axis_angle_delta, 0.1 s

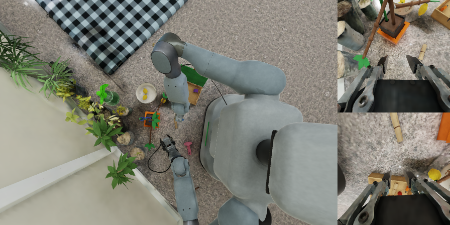R 233 -157 90, -2 -8 -100, 100 -2 -2, 34. L 316 70 133, 41 -40 -82, -79 -60 -10, 50. Camera 286 -44 1251, 2 -6 -100, -99 -15 -1

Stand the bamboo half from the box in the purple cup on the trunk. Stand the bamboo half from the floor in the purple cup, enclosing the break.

right position: -0.3 -4.0 0.1; rotation: -0.33 -0.07 -0.94 4.6; gripper: 3.5
left position: -1.2 -2.0 -0.9; rotation: 0.66 0.50 -0.56 6.1; gripper: 5.0
